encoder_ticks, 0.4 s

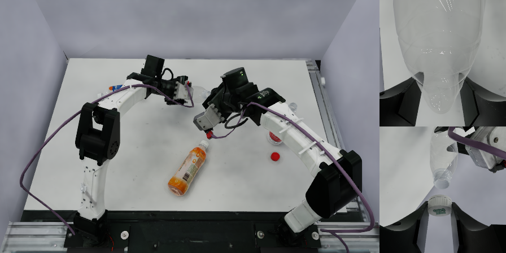R joints 32 91 83 -38 -10 -107, 392 -77 235, 49 49 -72, 42 59 69, 29. L joints -20 128 104 -26 48 77, 493 21 110, 15 -84 -52, -86 15 -49, 50. Camera -157 9 958, 51 0 -86, 0 -100 0
2410,3086,2987,1615,1937,827,29,1824,3503,3226,1750,2594,2929,50

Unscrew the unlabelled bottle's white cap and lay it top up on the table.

2409,3086,2995,1610,1934,825,0,1823,3500,3220,1762,2597,2926,7
